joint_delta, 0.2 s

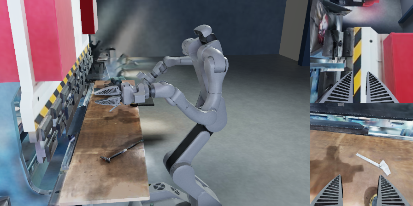R joints -136 -31 52 -138 53 -42 7, 213 -471 90, 74 1 -67, 2 -100 0, 86. L joints 70 3 -20 -131 -102 8 43, 521 375 400, 99 10 0, 0 0 100, 30. Base. Camera 611 1672 838, -25 -91 -34, -96 27 0

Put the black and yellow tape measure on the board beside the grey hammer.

R473517521515482530545502 L500500500500500500500502 B500500500
